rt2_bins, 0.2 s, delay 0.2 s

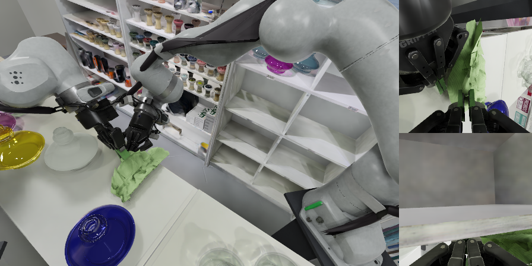R 269 115 14, -82 41 -40, -44 -90 0, 0. L 250 111 69, -46 -46 -76, -55 -52 65, 9. Camera -112 2 538, 65 -21 -72, -20 -97 10

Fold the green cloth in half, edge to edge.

0 128 128 128 128 128 128 254 129 130 135 137 119 128 191
